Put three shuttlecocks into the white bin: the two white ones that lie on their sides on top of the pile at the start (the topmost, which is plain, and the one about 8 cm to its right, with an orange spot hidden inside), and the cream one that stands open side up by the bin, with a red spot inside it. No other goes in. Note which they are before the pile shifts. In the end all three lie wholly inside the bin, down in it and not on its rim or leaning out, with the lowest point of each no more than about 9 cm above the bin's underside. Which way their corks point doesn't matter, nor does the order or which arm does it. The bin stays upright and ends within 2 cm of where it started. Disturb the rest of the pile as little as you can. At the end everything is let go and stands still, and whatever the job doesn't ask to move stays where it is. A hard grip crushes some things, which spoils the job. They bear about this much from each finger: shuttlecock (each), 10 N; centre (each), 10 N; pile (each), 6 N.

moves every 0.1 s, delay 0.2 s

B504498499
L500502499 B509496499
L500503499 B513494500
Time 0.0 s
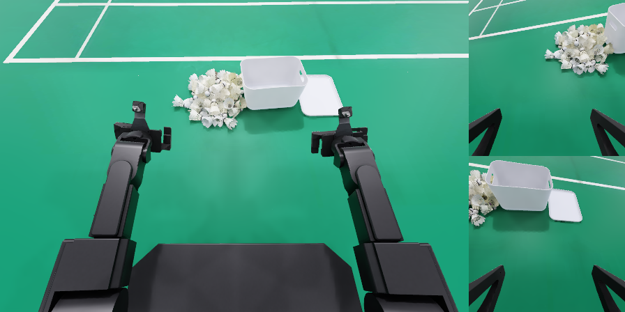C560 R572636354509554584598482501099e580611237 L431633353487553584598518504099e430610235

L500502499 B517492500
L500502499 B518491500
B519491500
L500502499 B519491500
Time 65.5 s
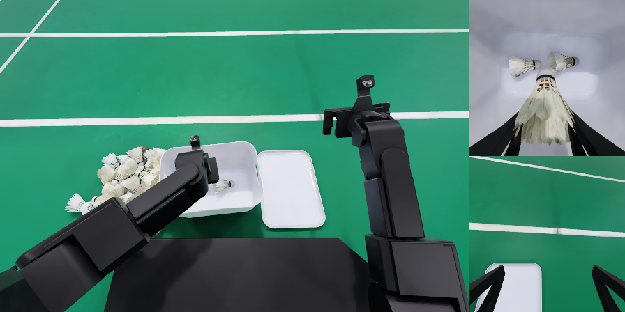C560 R573612347511554583598483499099e579609233 L474660317502598521599495514046e420600258

L498527501
L501533504
L501539500498498501500
L498532497497497501500
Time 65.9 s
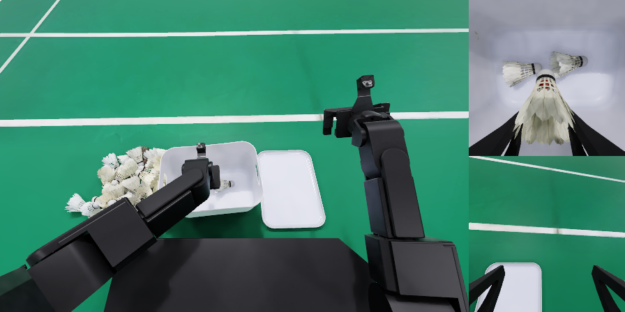C560 R573612347511554583598483499099e579609233 L474671318501598521600498507046e424602258

L497528495497497500500
L498525498498497500500
L499523498497498500500
L501520498497498500500
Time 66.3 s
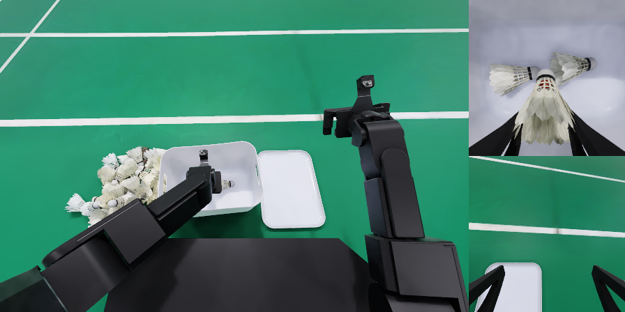C560 R573612347511554583598483499099e579609233 L474681318500598521600498509046e428603257

L499516500
L500513501
L501510502
L501509503
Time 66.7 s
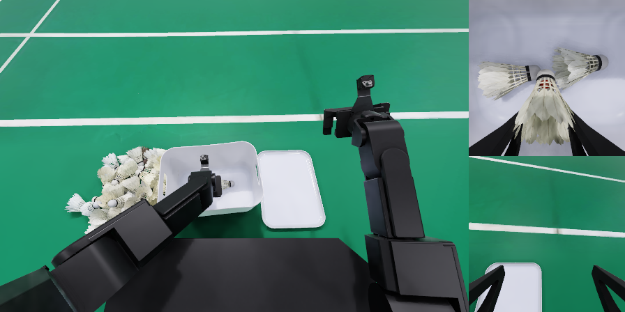C560 R573612347511554583598483499099e579609233 L474687317499598519600499509046e431604258

L502509504
L501509503
L501506503
L501503504
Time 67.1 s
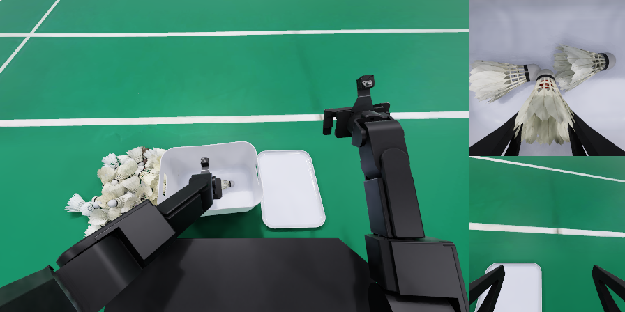C560 R573612347511554583598483499099e579609233 L474690316499598518600499509046e432604258

L502501505
L503500505
L503500505
L503500506
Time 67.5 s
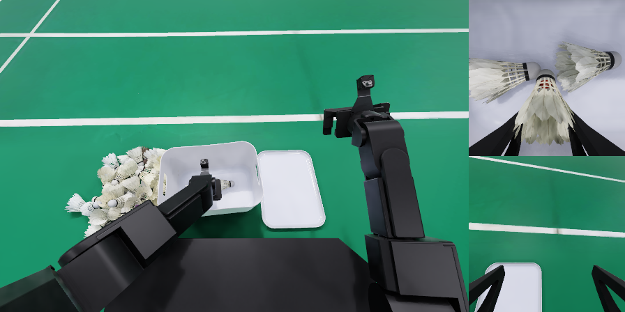C560 R573612347511554583598483499099e579609233 L473691315499598518600500509046e433604258

L502500506
L500499506
L500499504
hold
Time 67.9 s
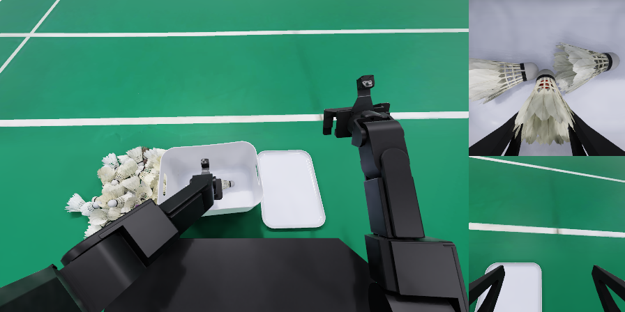C560 R573612347511554583598483499099e579609233 L474691316499598518599499510046e434604258

hold
hold
L500501500500500500515
L500501500500500500515
L500491500500500500509
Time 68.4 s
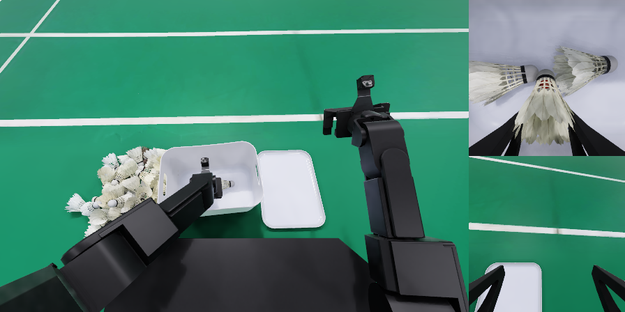C560 R573612347511554583598483499099e579609233 L474691317499598518599499510049e434604258

L500482500
L503464503503502499500
L500454502503502500500
L501448501503503499500
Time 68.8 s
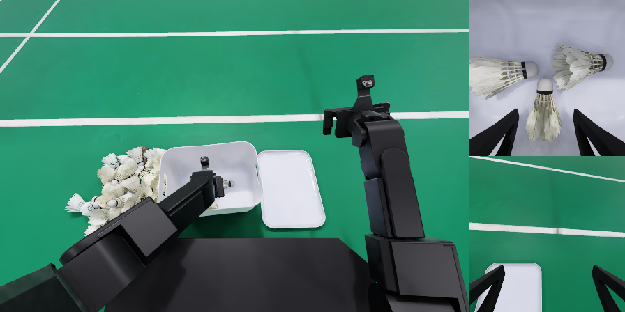C560 R573612347511554583598483499099e579609233 L474685317499599515599499513061e431603258

L505446500503504499500
L505443502504504499500
L504441505505503499500
L503444505505503499500e483488512
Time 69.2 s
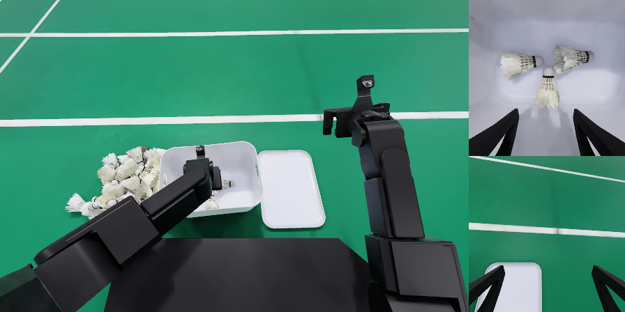C560 R573612347511554583598483499099e579609233 L474665315499599514599499513061e423600260

L503449502503504499500
L502462500503503500500
L500472502504503501500
L500487498502502500500
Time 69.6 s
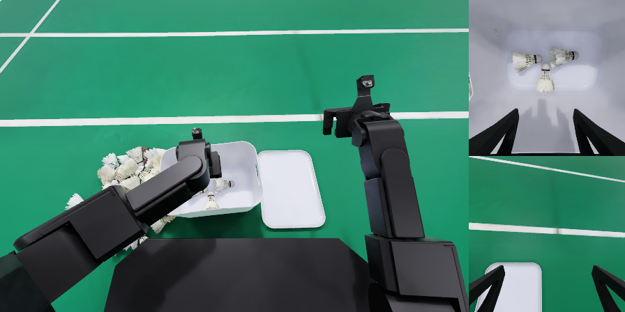C560 R573612347511554583598483499099e579609233 L474648317500599515599498513061e418596264

L499496498e493493507
L498500497e494494506
L497498499501503502500
L498498498
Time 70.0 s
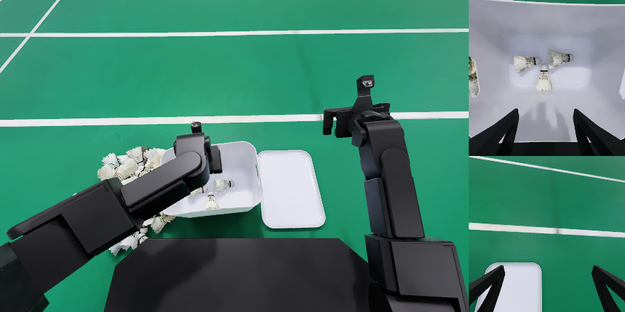C560 R573612347511554583598483499099e579609233 L475643317501599516599497512061e417594267

L498499498
L498501498
L499501498
hold
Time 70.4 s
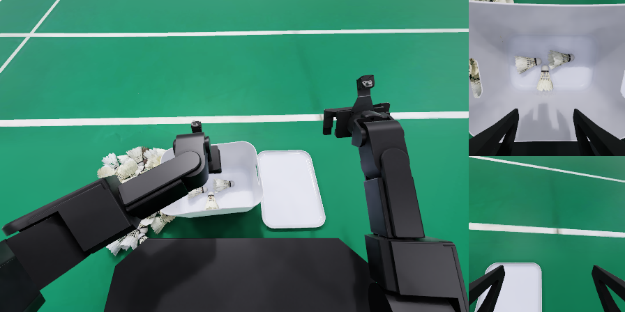C560 R573612347511554583598483499099e579609233 L474643317500598517599498511061e416592268

hold
hold
hold
hold
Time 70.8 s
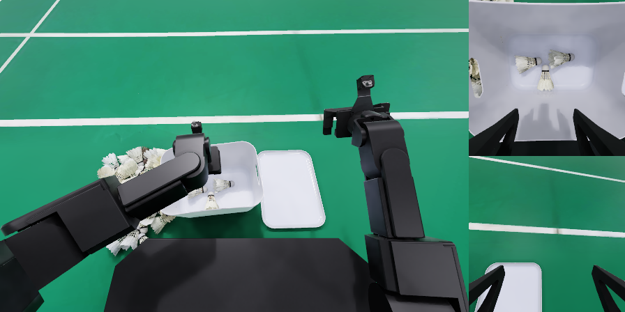C560 R573612347511554583598483499099e579609233 L474643316500598517599498510061e415592268

hold
hold
hold
hold
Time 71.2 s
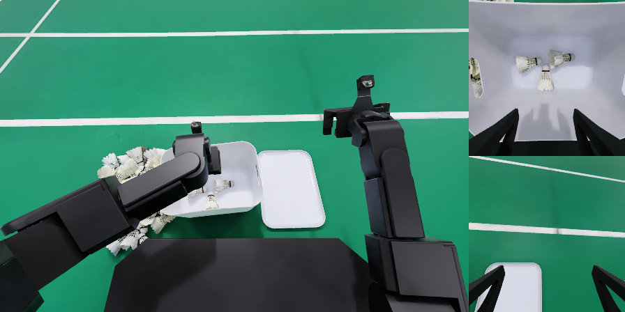C560 R573612347511554583598483499099e579609233 L474643316500598518599498510061e415592268

hold
hold
hold
hold
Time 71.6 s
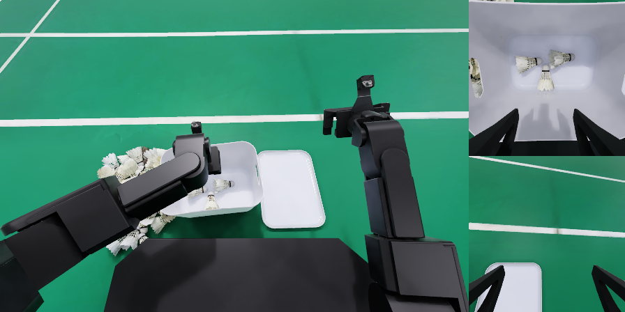C560 R573612347511554583598483499099e579609233 L474643316500598518599498510061e415592268

hold
hold
hold
hold
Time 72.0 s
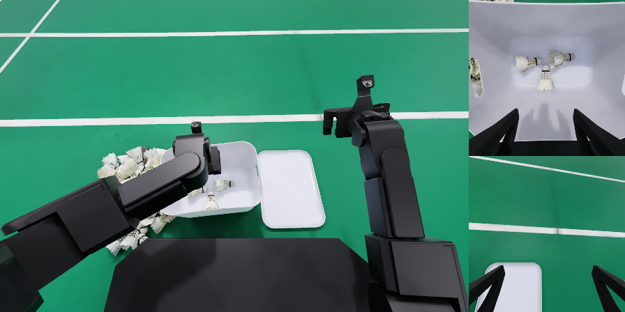C560 R573612347511554583598483499099e579609233 L474642316500598518599498510061e415592268

done
